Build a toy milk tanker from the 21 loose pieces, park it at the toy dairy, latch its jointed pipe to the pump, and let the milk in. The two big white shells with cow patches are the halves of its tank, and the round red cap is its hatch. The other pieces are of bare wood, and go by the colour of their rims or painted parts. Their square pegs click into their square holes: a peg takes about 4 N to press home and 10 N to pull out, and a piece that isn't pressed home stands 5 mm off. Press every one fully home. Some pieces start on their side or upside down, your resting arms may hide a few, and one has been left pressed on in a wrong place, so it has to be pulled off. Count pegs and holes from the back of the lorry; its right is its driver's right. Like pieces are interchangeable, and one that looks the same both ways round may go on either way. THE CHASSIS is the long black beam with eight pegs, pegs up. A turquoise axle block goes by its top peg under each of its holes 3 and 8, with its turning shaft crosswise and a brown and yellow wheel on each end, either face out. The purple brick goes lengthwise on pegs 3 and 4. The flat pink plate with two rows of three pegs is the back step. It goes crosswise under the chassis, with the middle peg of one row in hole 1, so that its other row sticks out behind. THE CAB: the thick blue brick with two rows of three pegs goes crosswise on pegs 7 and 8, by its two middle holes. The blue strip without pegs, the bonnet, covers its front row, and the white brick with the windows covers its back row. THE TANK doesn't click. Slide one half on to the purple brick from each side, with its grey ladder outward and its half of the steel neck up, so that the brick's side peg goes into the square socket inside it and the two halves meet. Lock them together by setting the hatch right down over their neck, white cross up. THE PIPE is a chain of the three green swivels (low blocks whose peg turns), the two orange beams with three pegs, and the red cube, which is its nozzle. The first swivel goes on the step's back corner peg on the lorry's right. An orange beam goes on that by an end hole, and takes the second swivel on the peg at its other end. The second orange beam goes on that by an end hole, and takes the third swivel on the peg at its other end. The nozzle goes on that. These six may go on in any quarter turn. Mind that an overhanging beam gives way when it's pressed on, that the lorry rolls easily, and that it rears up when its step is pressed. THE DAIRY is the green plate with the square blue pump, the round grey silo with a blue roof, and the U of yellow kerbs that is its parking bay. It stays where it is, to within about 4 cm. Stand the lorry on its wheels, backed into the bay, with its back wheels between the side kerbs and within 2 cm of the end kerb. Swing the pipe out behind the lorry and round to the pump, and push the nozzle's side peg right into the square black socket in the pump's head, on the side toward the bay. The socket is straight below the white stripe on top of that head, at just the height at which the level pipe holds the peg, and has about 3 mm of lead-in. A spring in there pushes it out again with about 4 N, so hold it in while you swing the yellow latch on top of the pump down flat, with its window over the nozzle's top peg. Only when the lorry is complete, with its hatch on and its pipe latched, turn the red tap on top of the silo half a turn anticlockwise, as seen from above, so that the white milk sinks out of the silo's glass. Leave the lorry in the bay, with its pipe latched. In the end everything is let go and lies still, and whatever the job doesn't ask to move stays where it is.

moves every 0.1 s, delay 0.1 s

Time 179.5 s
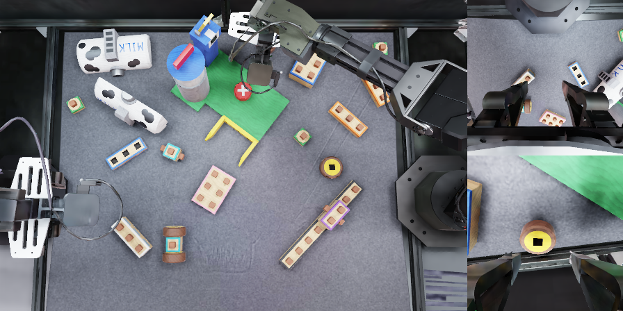C583 R518697341501597525599502487053 L423666246500600500500500600053

R505511498
R506512498
R506510498
R505510499
R505509500
R505509500
R504510498
R505510499
R505511499
R505510499
R504511499
R506510499
R504510498
R505510498
R505510499
R505509500
R505511499
R509516499
R512519500
R512517501
R510517501
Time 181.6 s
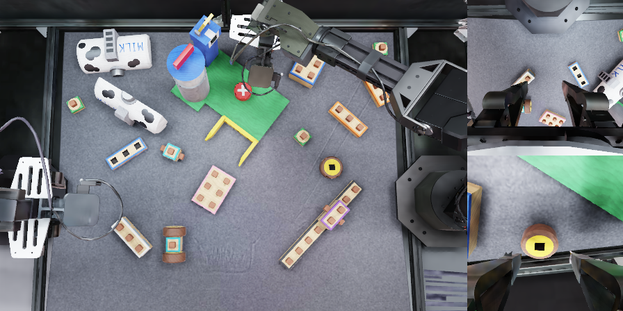C583 R519699341501597524599502488053 L423666246500600500500500600053

R510517502
R509518502
R509517501
R509517501
